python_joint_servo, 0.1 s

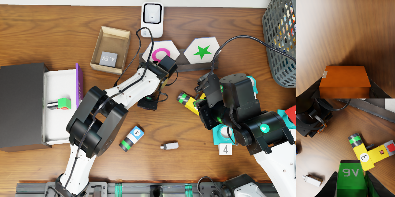R joints 20 61 58 -54 -6 -8, 248 -136 220, 48 29 -83, 52 -86 0, 27. L joints -37 124 88 -55 -2 -114, 319 17 19, 0 5 -100, 97 -24 -1, 38. Camera 26 34 900, 33 -2 -94, 0 -100 2
right.servo_j([0.350, 1.062, 1.017, -0.938, -0.109, -0.132])
right.gripper.move(0.027)
left.servo_j([-0.653, 2.170, 1.531, -0.959, -0.036, -1.994])
left.gripper.move(0.038)

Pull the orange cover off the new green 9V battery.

right.gripper.move(0.000)
left.servo_j([-0.653, 2.170, 1.530, -0.958, -0.037, -1.994])
left.gripper.move(0.058)
